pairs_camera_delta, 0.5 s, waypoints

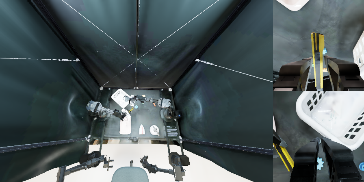R -102 164 1142, -53 37 76, 2 -89 45, 2. L -87 284 1145, 40 1 92, -70 -64 31, 20. Camera 1259, 2 -45 -89

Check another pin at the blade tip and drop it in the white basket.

R: position x=-54 y=-33 z=+45 rotation rx=+0.3 ry=+0.3 rz=+7.5 grip=-2 | L: position x=+0 y=+0 z=+0 rotation rx=-0.1 ry=+0.0 rz=-0.1 grip=-20
